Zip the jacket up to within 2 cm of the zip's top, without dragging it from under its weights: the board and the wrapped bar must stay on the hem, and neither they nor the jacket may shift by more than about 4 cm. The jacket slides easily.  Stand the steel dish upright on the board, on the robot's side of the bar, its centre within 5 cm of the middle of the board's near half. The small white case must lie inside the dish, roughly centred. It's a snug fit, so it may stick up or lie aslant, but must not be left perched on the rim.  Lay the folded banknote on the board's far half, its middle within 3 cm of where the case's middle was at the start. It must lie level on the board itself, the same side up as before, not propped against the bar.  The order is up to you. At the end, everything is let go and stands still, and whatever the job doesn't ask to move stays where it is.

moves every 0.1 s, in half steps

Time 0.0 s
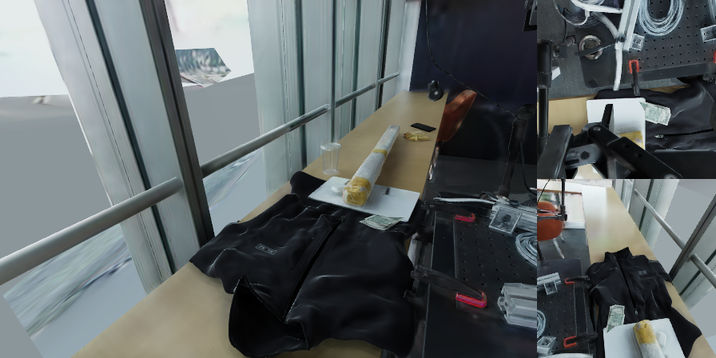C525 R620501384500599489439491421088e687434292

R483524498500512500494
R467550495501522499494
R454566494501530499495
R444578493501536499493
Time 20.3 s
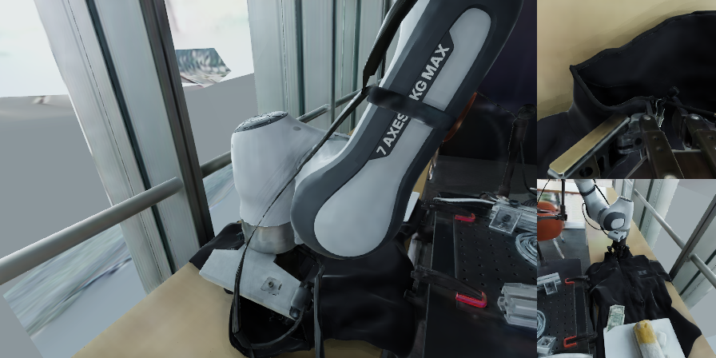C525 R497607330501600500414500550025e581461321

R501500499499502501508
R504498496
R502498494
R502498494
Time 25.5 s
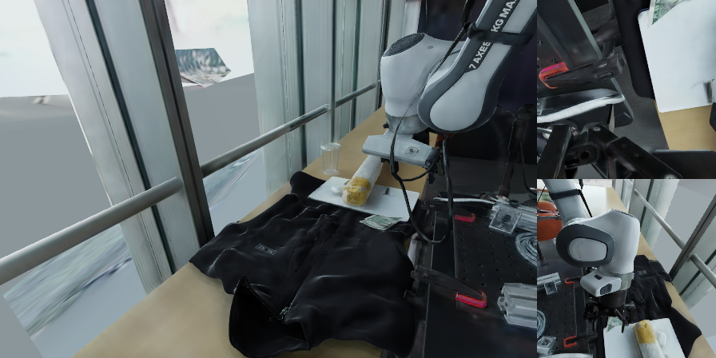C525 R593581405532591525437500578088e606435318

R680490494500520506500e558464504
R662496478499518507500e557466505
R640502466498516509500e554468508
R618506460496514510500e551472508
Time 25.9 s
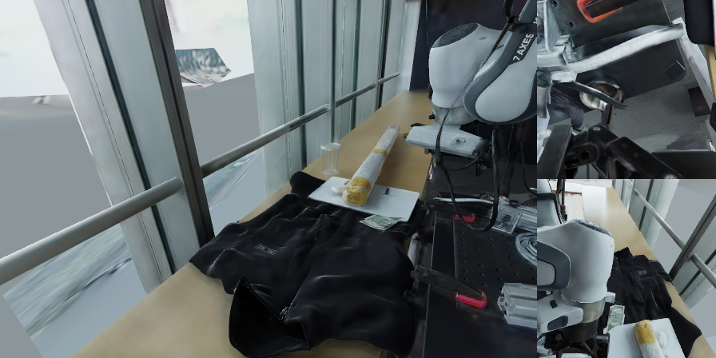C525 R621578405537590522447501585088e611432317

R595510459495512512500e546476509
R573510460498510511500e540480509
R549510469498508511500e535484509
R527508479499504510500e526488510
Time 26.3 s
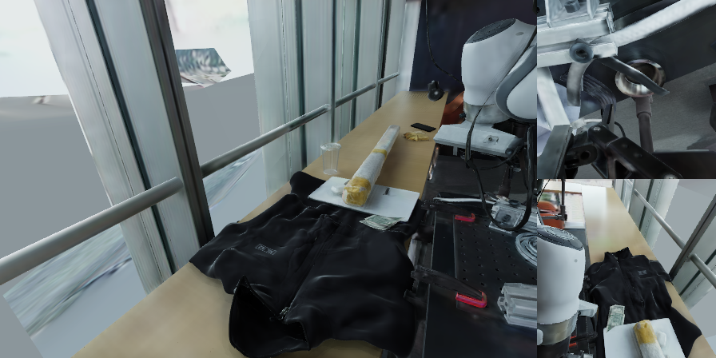C525 R634579399537591517454502589088e616430317

R506508490502500510500e519492509
R494506498502498510500
R490504502503496508500
R490504502503498508500
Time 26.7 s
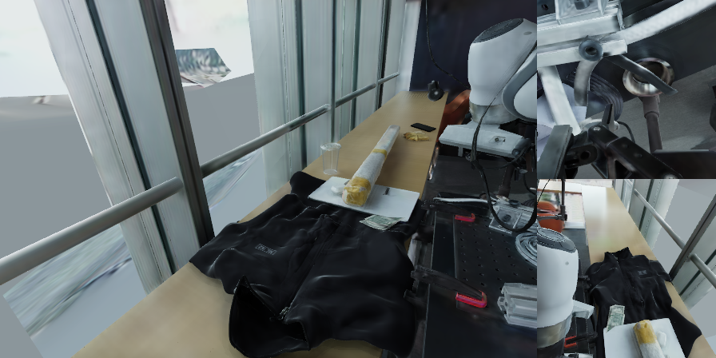C525 R635579398536592516454502589088e617429317

R489504503503498508500
R490504502502498507500
R493504502502498507500
R494502500
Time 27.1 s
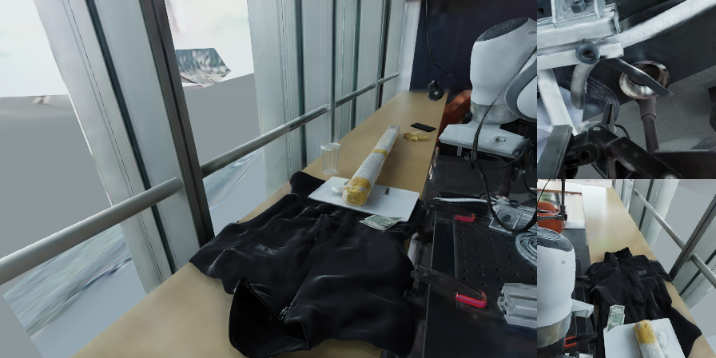C525 R634580398534592518453500588088e618429318

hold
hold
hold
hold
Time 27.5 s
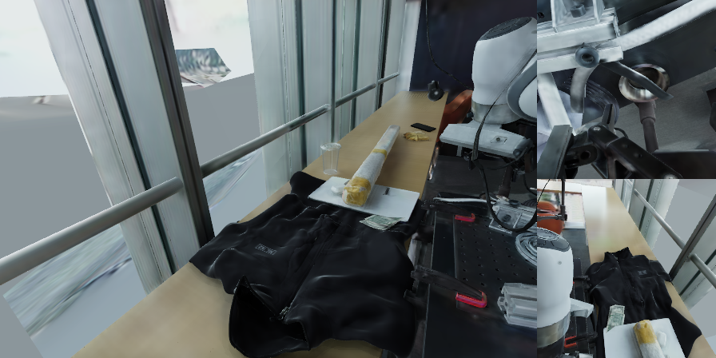C525 R634580398532593518453499588088e618428319

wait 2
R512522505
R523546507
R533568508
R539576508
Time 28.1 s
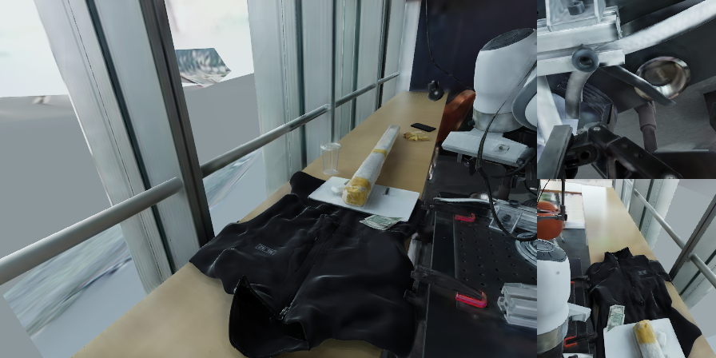C525 R636586398531593519451499587088e615430326

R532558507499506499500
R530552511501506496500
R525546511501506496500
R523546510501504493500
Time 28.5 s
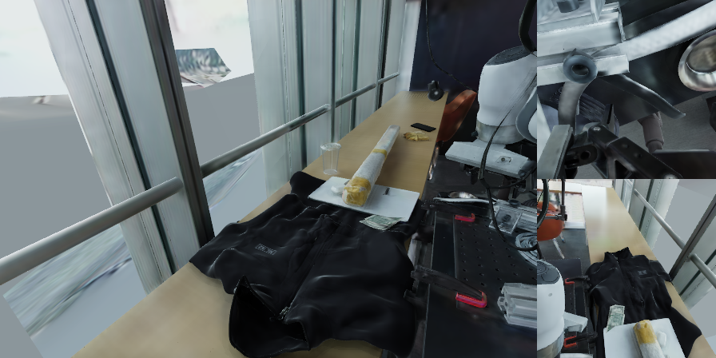C525 R639593399530594518451499587088e611434337

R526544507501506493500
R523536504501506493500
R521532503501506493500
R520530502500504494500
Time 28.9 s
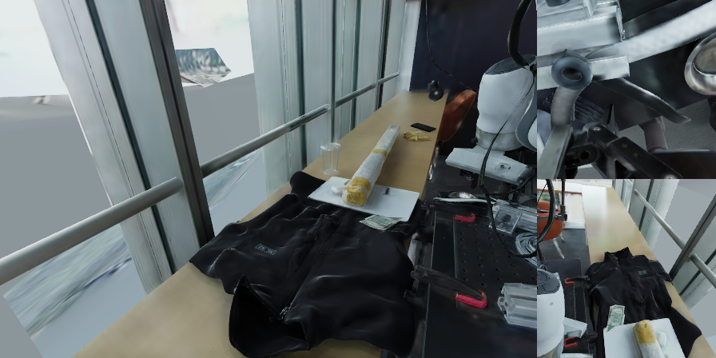C525 R641596400531593518451499587088e607438342

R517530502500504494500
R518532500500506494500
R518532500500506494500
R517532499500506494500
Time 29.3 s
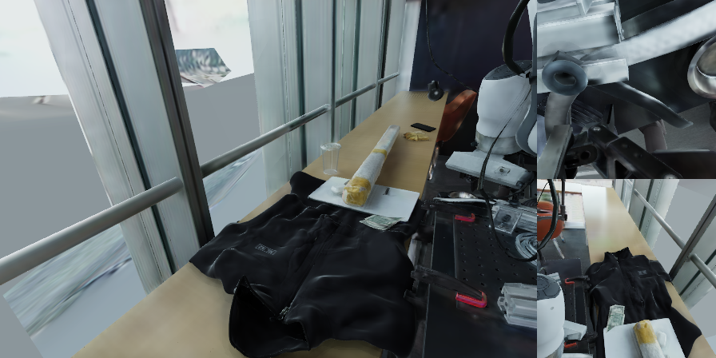C525 R641598401531593519451499587088e605440345

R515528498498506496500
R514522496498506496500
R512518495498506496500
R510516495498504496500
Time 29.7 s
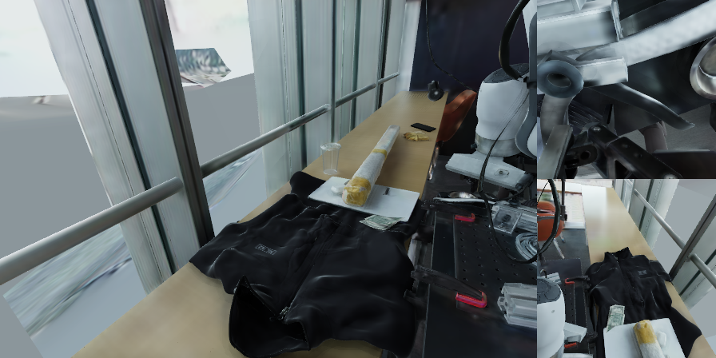C525 R642599401531593519451499587088e604442346

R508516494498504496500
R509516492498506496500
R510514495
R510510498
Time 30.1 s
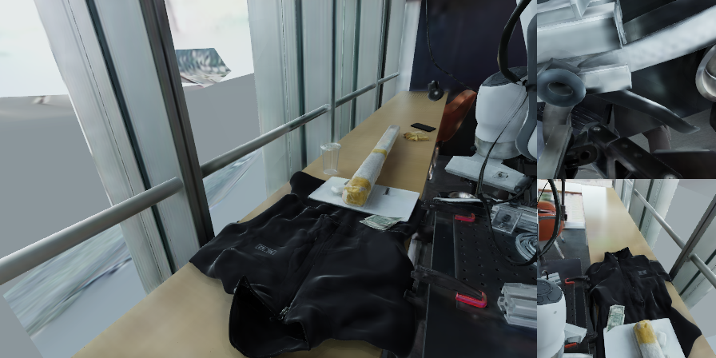C525 R643601401533593518453499588088e603443347

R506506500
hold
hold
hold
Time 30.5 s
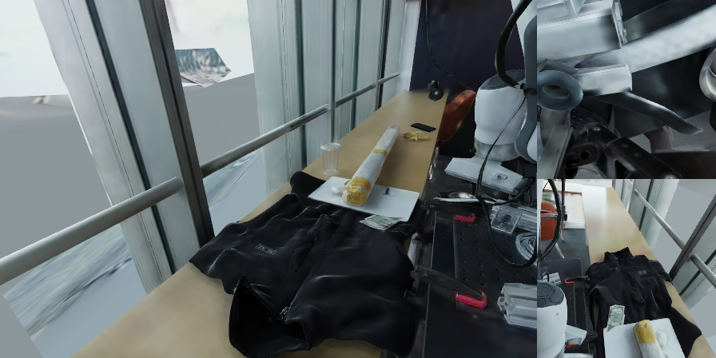C525 R644602401534592518453500589088e602444347

hold
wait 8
R485468492
R477440487
R458428487499490504500
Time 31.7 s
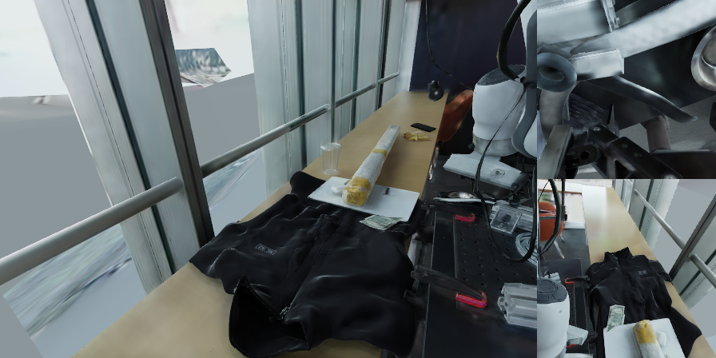C525 R643597402536592518454500589088e604441343

R442432481496480507500
R438456480492466509500
R441476488492456509500
R445488499492448509500
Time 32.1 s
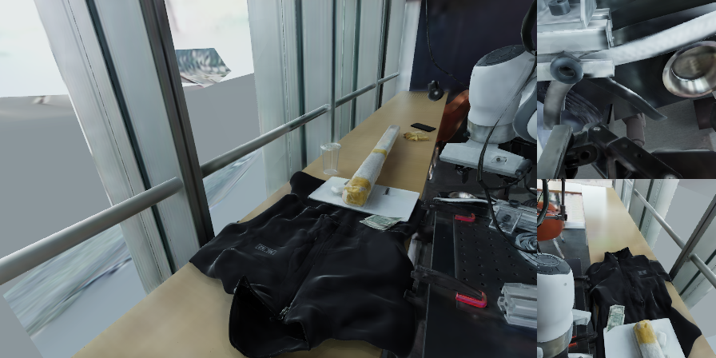C525 R634591401530593521441501581088e610434334

R447492512493444507500
R449498521495444509500
R453504525496444510500
R466522529498460509500
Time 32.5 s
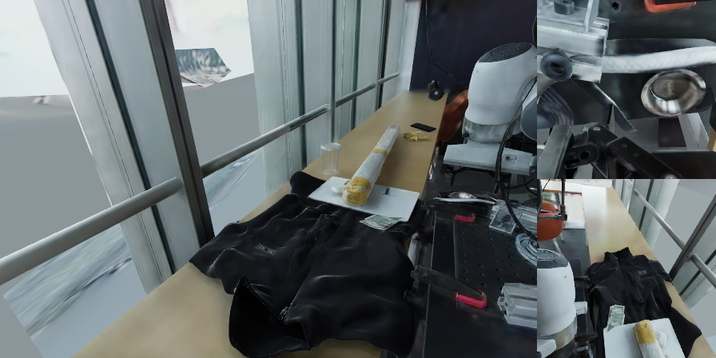C525 R626591402521595524422502563088e612434337

R479532530500476506500
R489532528502486504500
R500534527503488500500
R507534522504490498500
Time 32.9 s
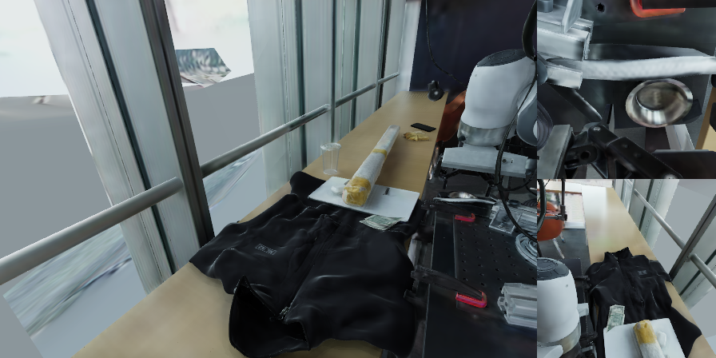C525 R624595404517596523419500559088e611436343

R510534519503492497500
R509532516503492497500
R506526514504492498500
R506524514504494498500
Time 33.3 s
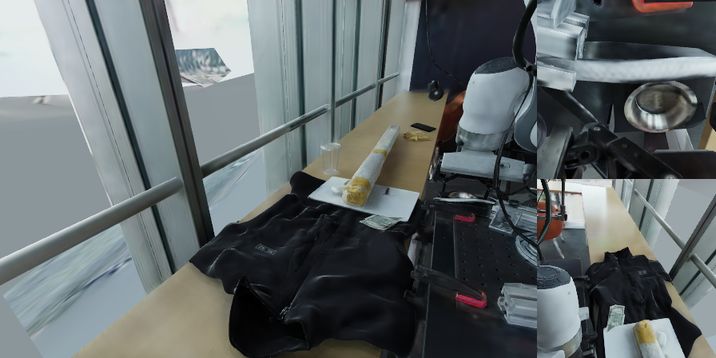C525 R625598406517596524419500558088e608439347

R506526511504494498500
R505528512504494498500
R506526511
R506522511
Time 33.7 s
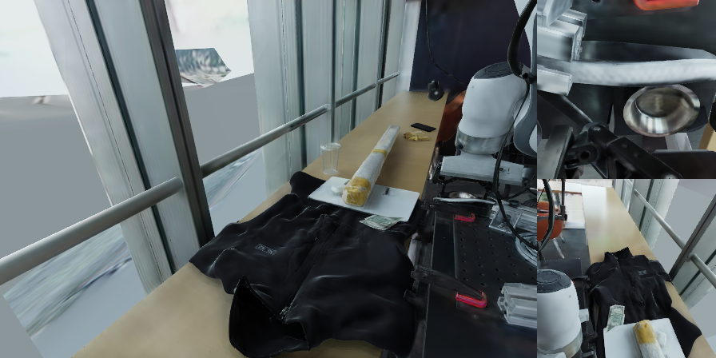C525 R625600406517595524418501557088e606441348

R506516508
R502514507
R500512506
R500512506
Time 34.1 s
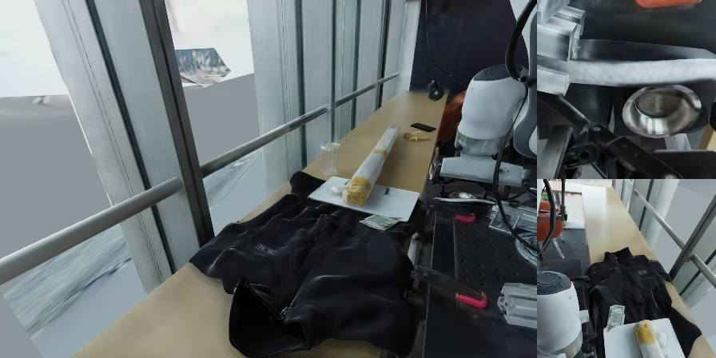C525 R625601407517595525417500556088e605443349

R503510503
R503508503
R503504503
hold
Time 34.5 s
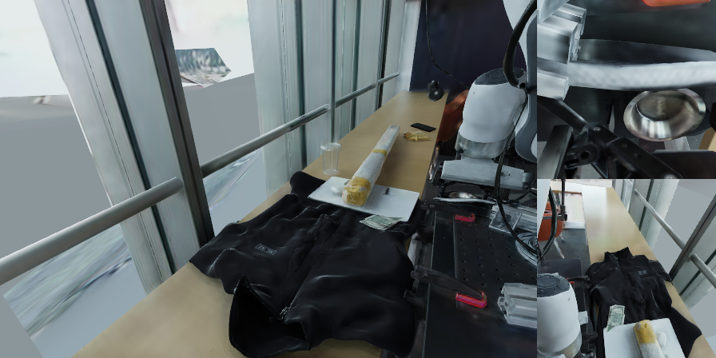C525 R626602407517595526417500555088e603445350

hold
hold
hold
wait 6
R499498499499502501460
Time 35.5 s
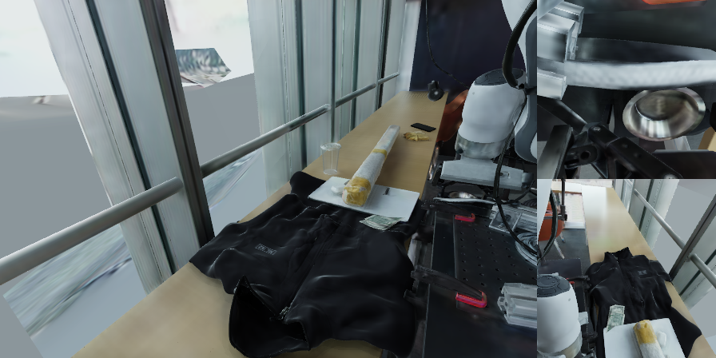C525 R626602408518595526417500556087e602445350

R499498499499502501460
R499498499499502501460
R497498497500500500471
R498500496499500499477
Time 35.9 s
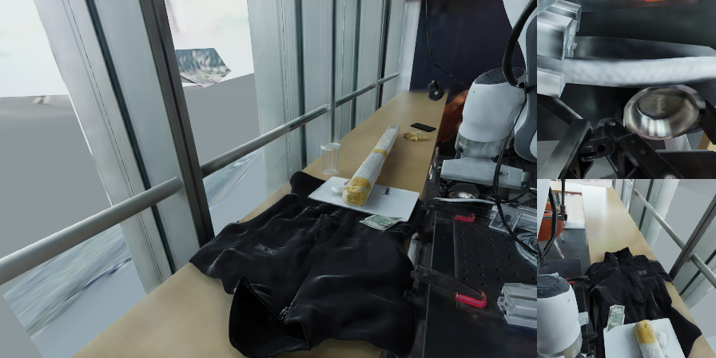C525 R626602408517595526417499556069e603445350

R498500496499500499477
R498500496499500499477
hold
hold
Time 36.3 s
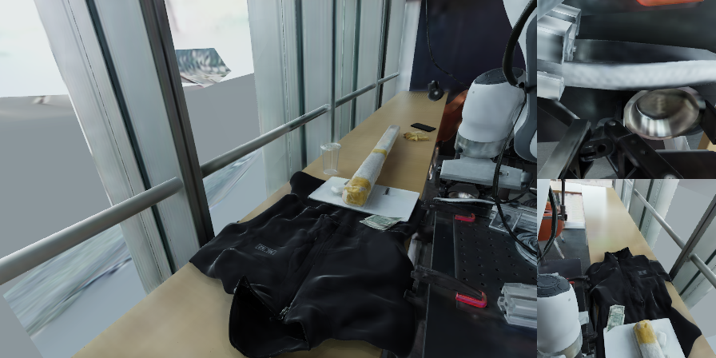C525 R625602407517595526417500556069e603445350

hold
hold
R497468503
R492436506
